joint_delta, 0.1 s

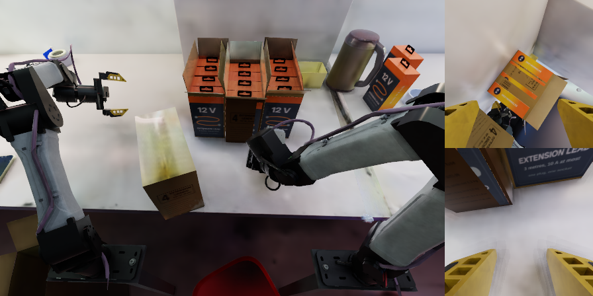R joints 46 98 36 8 28 45, 305 -112 29, 71 4 -71, -9 -98 -15, 58. L joints 25 145 124 -68 70 -33, 509 377 120, 41 -85 -34, 60 -4 80, 93. Camera -85 3 563, 63 3 -78, 3 -100 -1

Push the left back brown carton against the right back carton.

R538554541597614449499 L500500500500500500499
